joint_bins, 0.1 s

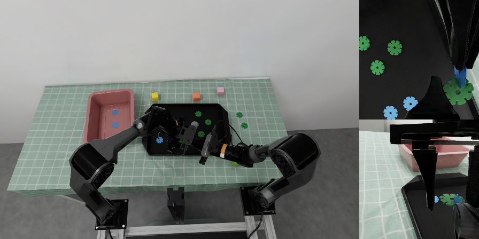R joints 26 94 -13 -38 -61 -1, 225 -46 137, 45 84 -30, 89 -42 15, 1. L joints -43 101 -75 -20 53 82, 238 -12 133, -2 -35 -94, -89 42 -14, 47. Camera -111 20 932, 49 -3 -87, -8 -100 -1

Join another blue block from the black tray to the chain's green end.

128 128 128 128 128 128 0 133 126 130 127 130 133 122
